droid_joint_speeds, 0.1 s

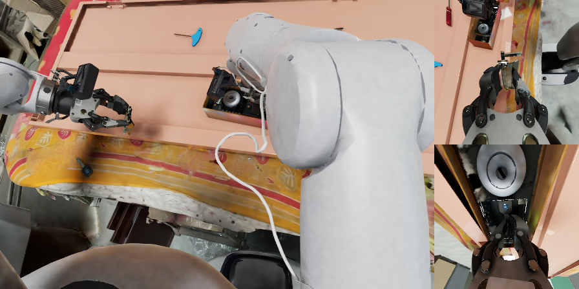R joints 34 -93 -68 -70 30 -31 35, 491 -84 58, 3 8 -100, 97 -24 1, 5. L joints -55 -51 85 -93 34 -46 44, 403 218 197, 0 -77 -64, -100 0 0, 22. Camera 148 -198 732, 32 31 -90, 11 -95 -29

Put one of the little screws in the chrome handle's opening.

[0.01, 0.02, 0.03, -0.02, -0.01, 0.02, 0.01, 1.00, 0.00, 0.00, 0.00, 0.00, 0.00, 0.00, 0.00, 1.00]
